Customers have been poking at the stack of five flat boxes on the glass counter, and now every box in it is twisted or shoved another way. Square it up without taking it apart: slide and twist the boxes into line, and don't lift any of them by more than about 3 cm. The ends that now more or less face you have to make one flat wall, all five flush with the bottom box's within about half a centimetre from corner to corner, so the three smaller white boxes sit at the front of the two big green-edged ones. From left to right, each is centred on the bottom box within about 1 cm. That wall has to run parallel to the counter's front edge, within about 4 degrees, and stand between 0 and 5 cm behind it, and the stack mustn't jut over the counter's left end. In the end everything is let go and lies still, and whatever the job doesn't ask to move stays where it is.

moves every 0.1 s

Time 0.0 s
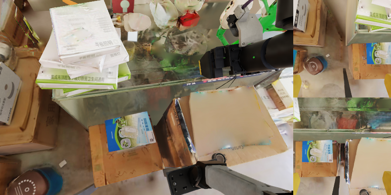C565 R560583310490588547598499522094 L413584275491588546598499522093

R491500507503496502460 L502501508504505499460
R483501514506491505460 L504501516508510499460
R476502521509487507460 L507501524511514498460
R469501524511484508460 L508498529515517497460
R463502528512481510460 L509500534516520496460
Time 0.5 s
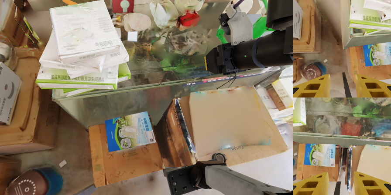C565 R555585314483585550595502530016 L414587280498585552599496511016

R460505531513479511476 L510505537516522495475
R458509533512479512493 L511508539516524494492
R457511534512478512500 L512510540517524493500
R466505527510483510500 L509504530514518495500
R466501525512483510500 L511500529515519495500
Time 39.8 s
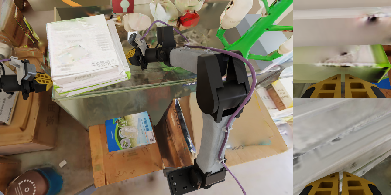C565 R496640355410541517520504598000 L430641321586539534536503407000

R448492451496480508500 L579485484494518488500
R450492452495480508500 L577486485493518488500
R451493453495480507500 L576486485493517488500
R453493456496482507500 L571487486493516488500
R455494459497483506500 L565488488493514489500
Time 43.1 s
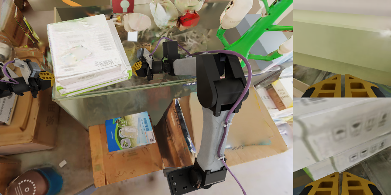C565 R502652348407534509511503599000 L426651331577534554558499419000

L500509498
L501505499
hold
hold
hold
R492502499501500498500 L506501505500500502500
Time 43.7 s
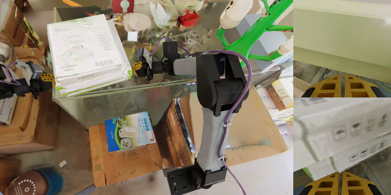C565 R502652348407534509511503599000 L426653331577535554558498419000

R485504497501500496500 L512503510500500504500
R481503496501500496500 L516502510500501504500
R480502496500499497500 L516501508500502503500
R482501493499498498500 L512499505500502501500
R483500491498498499500 L517497503501504500500
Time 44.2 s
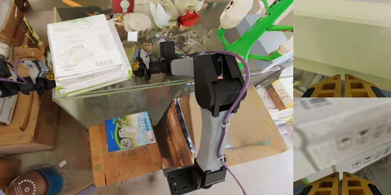C565 R500652348407536509510500600000 L429654333575538553558499419000

R477499485498495500500 L524495503501506499500
R471498480497493501500 L531494502502508498500
R467497474496490502500 L537492502502510497500
R462495468495488504500 L542490502503511496500
R458494462494486505500 L547488502504513495500
R454493457493483506500 L553486501504515494500
R452492453493482507500 L554484504506515495500
R450491449492480507500 L555482506507515495500
R449491445492478508500 L551479515509512497500
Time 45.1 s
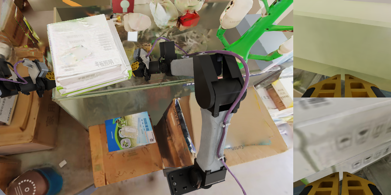C565 R500652348407536509510501599000 L429654333575538554558499419000

R449491441491477508500 L546477524510508499500
R448491438491475509500 L546477527510507500500
R447491435491474509500 L548477526509507499500
R446489434491473510500 L550477524508508498500
R445488431490473510500 L551477522507508497500
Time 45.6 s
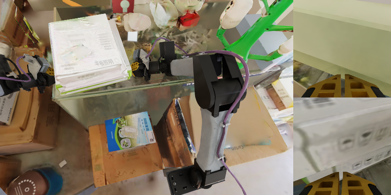C565 R499652348407536509509498600000 L427654338569541560566499424000

R444488430490472510500 L553477521507508496500
R443488429489472510500 L554477520507508496500
R443487429489472510500 L556477517507510496500
R443487429488473510500 L559478514507512495500
R444487431488473510500 L559478511507513495500
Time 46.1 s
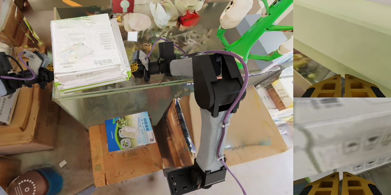C565 R498653346407535507505496600000 L426654343562544565573499432000

R445487433488474510500 L559478509507514495500
R448488437489476509500 L556480507507515495500
R450489440489477508500 L552482505507515495500
R455491447490480507500 L545486503505513496500
R460493454491483506500 L538490502503510496500
R467495461491486504500 L525493502502507498500
R474497468492489503500 L513496502501503499500
R482498475492492502500 L502497501500501500500
R490500483493495501500 L492498499500499500500
R489499482493495501500 L493498499
R488499482493494501500 L494498499
R488499482493494501500 L497498499
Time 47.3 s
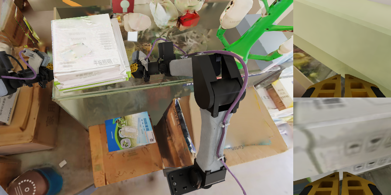C565 R498653346407535506505496600000 L425654344560544567575499433000

R488499482493494501500 L497498499
R488498483494495502500 L497498499
R488498484494495502500 L497498499
R488498484495495502500 L497498500
R488498485495495502500 L497497500
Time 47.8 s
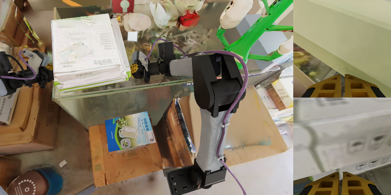C565 R498653345407536505504497600000 L425654344560545566575498434000

R489498485495495502500 L498497501
R489498485495495502500 L499496501
R489497486495495502500 L500496502
R489497486496495502500 L500496502
R488497486496495502500 L500496502
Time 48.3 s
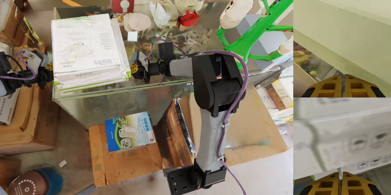C565 R499653345407536505504499600000 L424655344560545566575498434000

R488497487497495502500 L500496502
R488496487497495502500 L500496502
R488496488497495502500 L501497501
R488496488497495502500 L501498501
R488496488498495502500
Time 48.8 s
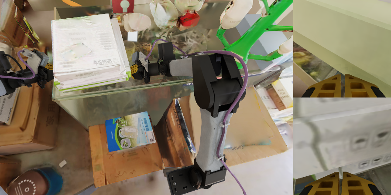C565 R499654344407536504504499600000 L424654344560544566575498434000

R488496488498495503500
R488495489498495503500
R488495489498495503500
R488495489498495503500
R488496489498495503500
R494496500499500501500 L512499494501506498500
R500496511499505500500 L523499488501512497500
R496495507500503501500 L526499489501512497500
R492495502500501501500 L525499492500510497500
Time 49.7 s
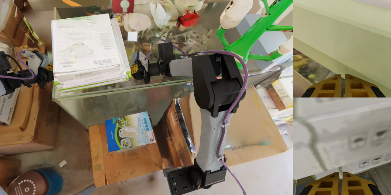C565 R499654344407536504505503600000 L426654343563543565572500430000

R487494497501498502500 L533498492499511495500
R481493492502496503500 L541497491499513493500
R477491487501493504500 L549495490499515491500
R472490482501491505500 L556493488499517490500
R468488477500489506500 L564491487499520488500
R464487472500487508500 L571490485500522487500
R462487468498485508500 L574488486500523487500
R460486463497484509500 L578486486501524486500
R460487453494480511500 L576485494502520488500
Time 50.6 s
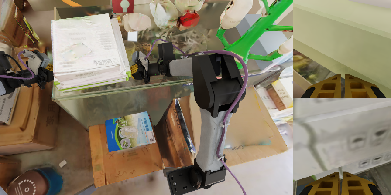C565 R499654344407536504506503600000 L426653343563543564571501430000

R461488442491477512500 L574484502503517491500
R460486441492476513500 L575484503503517491500
R460485442493476513500 L577484502503518491500
R461486447494478512500 L577485500503519491500
R463486452495480511500 L578486499503519491500
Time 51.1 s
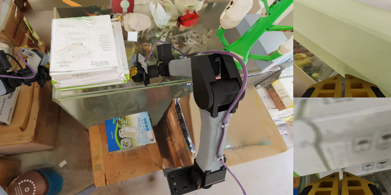C565 R497653340406534497499506600000 L424653345560544567575500434000

R465487458496483510500 L574487499503518491500
R468489464496485509500 L570489498502518492500
R473490474499488507500 L561493497501515493500
R478491483502491505500 L551496498500512495500
R485493491503494504500 L537499499499508497500
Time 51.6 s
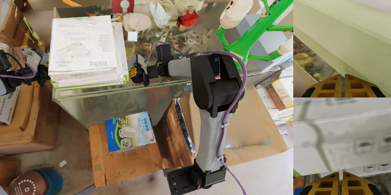C565 R497653339406533496498506600000 L424653346559544568576501435000

R492494498504497502500 L523501500499504498500
R497496503504499501500 L513502499498502499500
R501497508505501500500 L503503497498500499500
R501497508505501500500 L504503497
R501497507505501500500 L505503497
R500497507504501500500 L505503498
R501497507504501500500 L505503498
R501497507504501500500 L505503498
R501497506504501500500 L505503498
R500497507504501500500 L504503498
R501498507504501500500 L504503498
R501497507504501500500 L504503498
R501497507504501500500 L504503498
R500497507504501500500 L504503498
R501497507504501500500 L504503498
R501497507504501500500 L504503498
R500497507504501500500 L504503498
R500497507504501500500 L503503498
R501497507504501500500 L503503498
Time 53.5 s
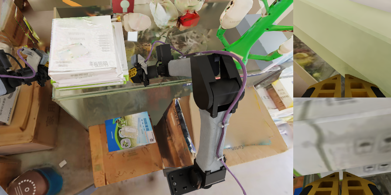C565 R497653339406533496497506600000 L424653345558544568576499435000

R501497507504501500500 L503502498
R501497507504501500500 L503502498
R501497507504501500500 L503502498
R500497507504501500500 L503502498
R501497507504501500500 L503502498
R501497507504501500500 L503501498
R501497507504501500500 L503501499
R500497507504501500500 L503501499
R501497507504501500500 L503501499
R500497506504501500500 L503500499
R501497507504501500500 L503500499
R501497507504501500500 L503500499
R501497507504501500500 L503500499
R500497507504501500500 L503500499
R500497507504501500500 L503500499
R507496506503501502500 L495499498501500499500
R513495505503501503500 L487498497501499499500
R517494510504502504500 L483496497502499499500
R520492516505504504500 L479493497504498499500
R520491518506509502500 L481489491506499499500
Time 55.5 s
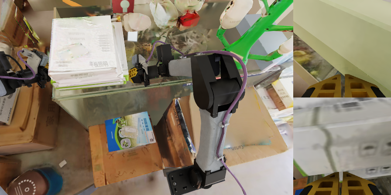C565 R497652338405530494495505600000 L424655343560545567576496435000

R518490517507514500500 L482485486508499500500
R518487517508518499500 L482477485511500502500
R517476523512521498500 L481463489516500505500
R516469524514525497500 L481461482517500505500
R516470520513528497500 L482461476517500504500
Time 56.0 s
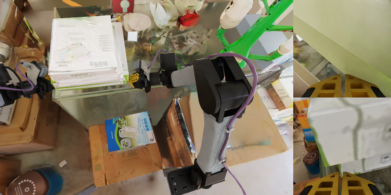C565 R499653332405531503506508599000 L426657331563544564574491434000

R515473514511529497500 L482461472517500504500
R515473515511531497500 L483463472518500504500
R517472519512533498500 L482463474518499505500
R519470522513534499500 L481464477518497505500
R514470524513534500500 L484466487517492506500
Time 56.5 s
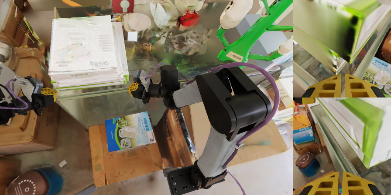C565 R499653323409536519524510596000 L429654316566539564572490432000

R508470524513534501500 L486468496516487507500
R500476529512533501500 L491475510514483507500
R499482534512532501500 L489480521513480507500
R504482540512529502500 L486480528513481508500
R509486539511526502500 L481480528512482507500
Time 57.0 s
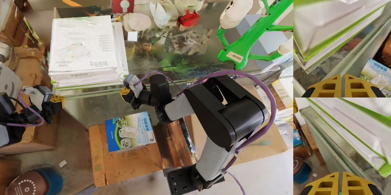C565 R492652320416539537542506590000 L437654310560538570578491438000

R512491536508523502500 L476482526511484507500
R512493533508521502500 L477486522510486506500
R511490531508519502500 L479489519509488506500
R511488532509518503500 L480492518508488505500
R511486533509517503500 L480494517507489505500
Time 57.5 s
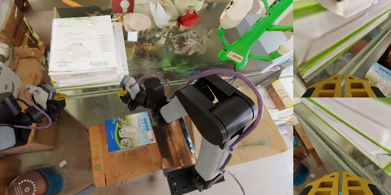C565 R490656319419541541548506588000 L440654312556538574581493442000

R511486533509516503500 L480496516506489505500
R510485533510516503500 L480496516506489505500
R510483534510516504500 L479495516507490505500
R511481535511516504500 L477493516507490505500
R512478536511515504500 L475491516508490505500
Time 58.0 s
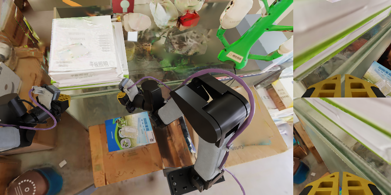C565 R489659318420543541549507587000 L441656312555539574582492444000

R512476537511515505500 L474489516508491505500
R512476536511515505500 L475489516508491505500
R512476536511515505500 L475489516508491505500
R510478532511513504500 L478489515508493504500
R510481527509511503500 L482490513507494503500
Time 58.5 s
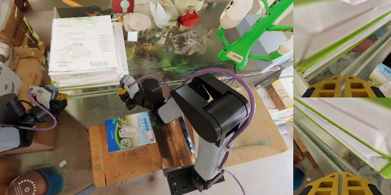C565 R490656323422539548554504584000 L438656314550538578585495448000

R509486520507508502500 L486490511506496502500
R505491512505505502500 L493491508505498502500
R501494506503503501500 L498495504
R500497502 L500498501
R499499499
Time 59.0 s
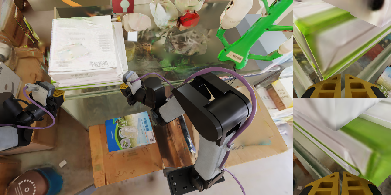C565 R492653328425535556560501580000 L436653317547535581587500450000

R499500498
R499500498
R499500498
R499500498
R499500498
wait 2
R500501501 L500502502
R500502504499499500500 L500502505498500499500
R500502506 L501502507
R500502508 L502502508
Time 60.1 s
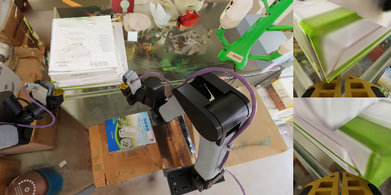C565 R492653328425536556560501580000 L435653318547535581587499450000

R501501511 L503501508
R502500513 L503500508
R503499515 L504499507
R503498517 L506498507
R502498516 L508498507
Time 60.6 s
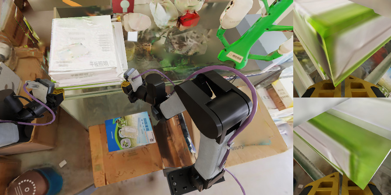C565 R493654331425538555560503580000 L434655319545537581588498452000

R500497514503499501500 L509498507501502501500
R500497514503499501500 L509497506
R500497514504500500500 L508495505502502501500
R500497514504501500500 L508494505502502501500
R500497514505501500500 L508494504502502500500
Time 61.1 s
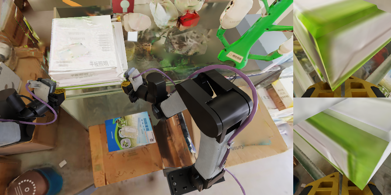C565 R493654331424538552558505581000 L435655320545538581588498452000

R500497514505501500500 L507494504503503500500
R500496514505501500500 L505493504503503500500
R500497514505501500500 L505493504503503500500
R500496513505501500500 L505493503503503500500
R500496513505501500500 L504493502503503501500
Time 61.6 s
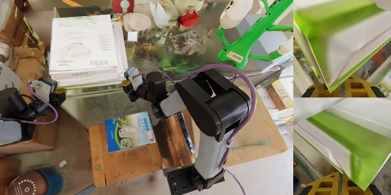C565 R493654332423537552558504581000 L436656321545538581588497452000

R501496511504501500500 L504493502504502501500
R501496508504502500500 L502494501504502501500
R501496506503502500500 L501494501503502501500
R501496504503501500500 L501494501503501501500
R500496504503501500500 L501494501503501501500
R500496504 L500494501503501501500
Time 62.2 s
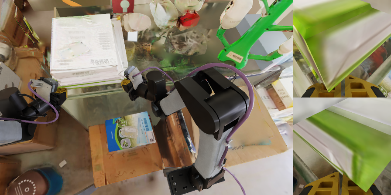C565 R493654333424537553558503581000 L437656321546538580587497452000

R500496504 L500494501503501501500
R500496503 L500495501503501500500
R500496503 L500495501
R500496502 L500495501
R500496501 L500495501
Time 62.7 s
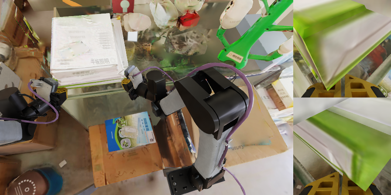C565 R493654334424537554559502581000 L437655321546538580587497451000

R499497500 L499496501
R499497500 L499496501
R499497500 L499496501
R499497500 L499496501
R499497499 L499497501
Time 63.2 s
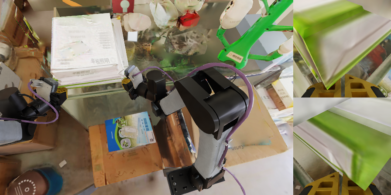C565 R493654334425537555559501580000 L437655321547537580587497451000

R499497499 L499497501
R499497499 L499497501
R499497499 L499497501
R498497499 L499497501
R499497499 L499497501
R499498499 L499498501
R499498499 L499498501
R499498499 L499498501
R499498499 L499498501
R499498499 L499498501
R499498499 L499498501
R499498499 L499498501
R499498499 L499498501
R499498499
R500491488502501502500 L502492489503500501500
R502485479504501503500 L504487479506500502500
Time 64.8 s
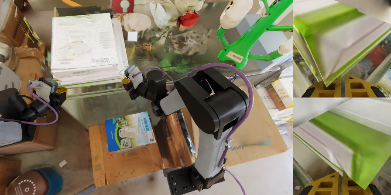C565 R494654334425535556560500580000 L437654320547535581587499450000

R502485478504501503500 L504488478505500502500
R504486475502501503500 L504489477501500500500
R502489474 L501504474493498497500
R505505472494501499500 L501528470483496494500
R509520475488500496500 L500537473478495492500
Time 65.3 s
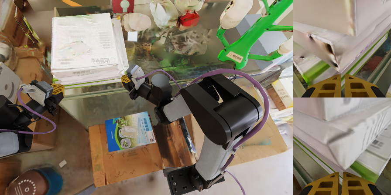C565 R493640330422519559559494580000 L441639316552517584583515446000

R511528478485500495500 L497536479477493491500
R510522486486500495500 L493529488478493491500
R507515492487500497500 L490521497481493491500
R507518492487500496500 L490524497480492492500
R506520492487500496500 L489531497479492493500
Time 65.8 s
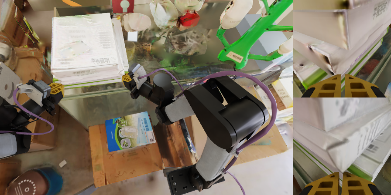C565 R494638330422518559560494580000 L442635315555514583582513444000

R504521490487500496500 L488534496478490494500
R503521490487500496500 L488536496478490494500
R503521490488500495500 L487536496478490494500
R503521490488500495500 L487537496478490494500
R503522490489499495500 L488537496478490494500
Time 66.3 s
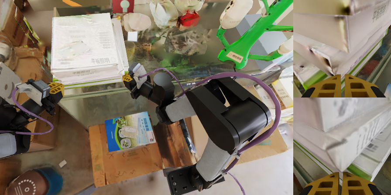C565 R494638330422519559560496580000 L442634315555514582582513444000

R503522491490499496500 L489537496478491495500
R503521491491499496500 L489537496479491495500
R503521492491500496500 L490536496480492496500
R503519492492500496500 L492534496482492496500
R502515493494500497500 L494530496484494497500
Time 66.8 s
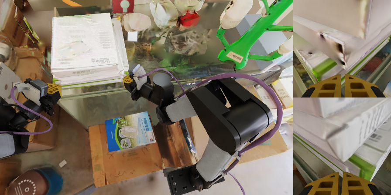C565 R495642329422525558560500580000 L438638316547520586587507451000

R502510496497500498500 L502525494487499497500
R501504498 L508520492490503496500
L509515493492504497500
L509511494495505497500
L509507495497504498500
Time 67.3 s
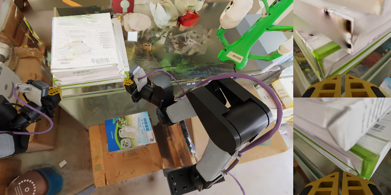C565 R495643328423527557560501580000 L437643315545527585588500453000

L507504496499504499500
L506503497499504499500
L505502497500503499500
L504502498
L502501499
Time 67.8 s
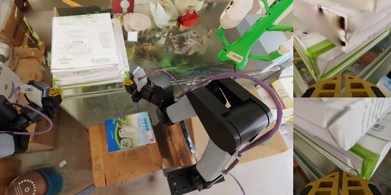C565 R495643328423528557560501580000 L438644314548528583587498451000

hold
hold
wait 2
R499500504 L499499503
R498501507500500499500 L497500505
R496501509 L496500508
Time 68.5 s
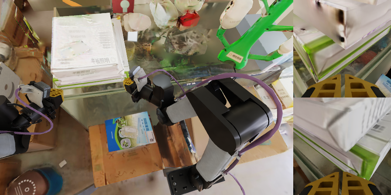C565 R495643328423527557560501580000 L438645314548528583587497450000

R494501512 L495497511
R493502514 L494494513
R493504514 L494495512
R494509513497500498500 L494497511
R494511512497500498500 L495499511
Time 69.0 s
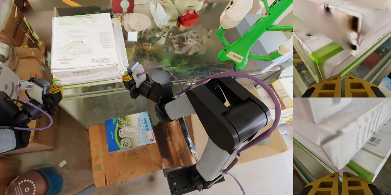C565 R494641331422525558560500580000 L437644317548527583587499450000

R495511509497500498500 L496499508
R496510509497500498500 L495500507
R495509509497500498500 L495500507
R495508509497500498500 L494501507
R495509508497500498500 L493500507
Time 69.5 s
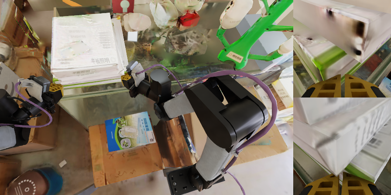C565 R493641332422525557559500581000 L437644319550526582586498448000

R496508508 L492499508
R496508508 L492499508499497501500
R497508509 L492499507499497502500
R497508509 L492499507499497502500
R497506507 L492500507499497502500
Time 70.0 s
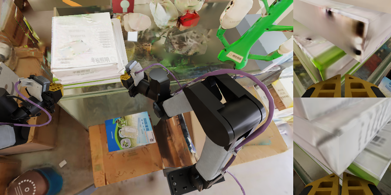C565 R492642333421526556558501581000 L437644319551526582585498447000

R499504505 L493500506499497501500
R500503504 L494500504500497501500
R501503504 L494500503
R500502503 L495500503
R501502502 L495500502
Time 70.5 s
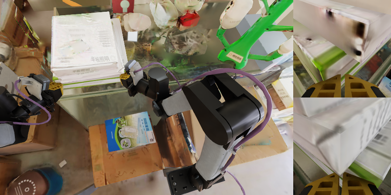C565 R491643334422527556558502581000 L437644320551527582585498448000

R501501502 L495500502
R501501502 L496500502
R501501502 L496500502
R501501501 L496500502
L497499501
L497499501
L497499501
